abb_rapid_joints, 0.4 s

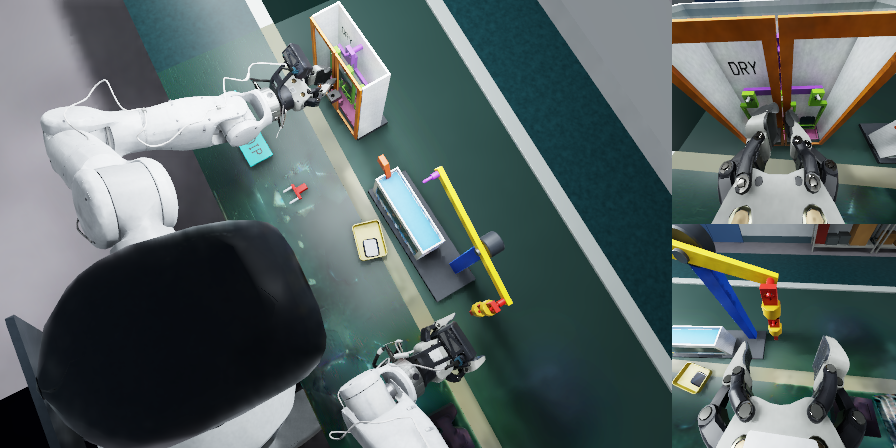R joints 25 -57 -66 -132 72 40 -80, 423 -177 212, 94 8 -34, 8 -100 0, 90. L joints -67 41 88 -101 38 11 11, 441 469 167, 98 9 -20, 9 -100 -1, 7. Camera 187 -75 1213, 10 21 -97, 90 -45 0
T_ROB_R: MoveAbsJ [25.0,-56.7,-65.6,-132.1,71.7,40.4,-79.8], vmax, fine, tool0;
T_ROB_R: g_MoveTo 89.6;
T_ROB_L: MoveAbsJ [-67.4,40.6,88.0,-101.1,38.5,11.0,11.0], vmax, fine, tool0;
T_ROB_L: g_MoveTo 7.4;

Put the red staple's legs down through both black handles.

T_ROB_L: MoveAbsJ [-52.7,38.4,80.8,-112.4,36.2,15.3,4.8], vmax, fine, tool0;
T_ROB_L: g_MoveTo 35.9;
